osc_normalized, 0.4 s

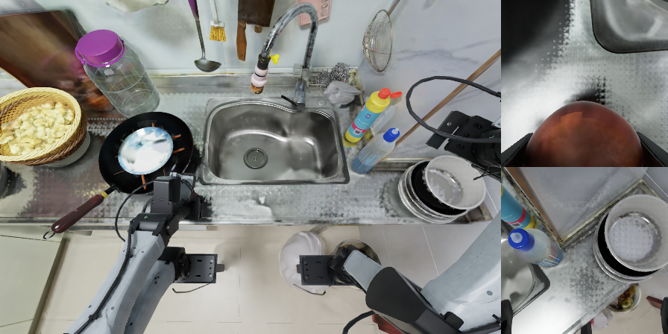R 216 -394 334, 45 -33 -83, -60 -80 0, 98. L 199 220 24, 49 -3 -87, -6 -100 0, 63. Camera 4 8 709, 42 2 -91, 1 -100 -2

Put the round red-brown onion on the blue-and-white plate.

[0.000, 0.000, 0.000, 0.000, 0.000, 0.000, -1.00, 0.019, 0.042, 0.402, -0.002, 0.049, 0.100, -0.17]
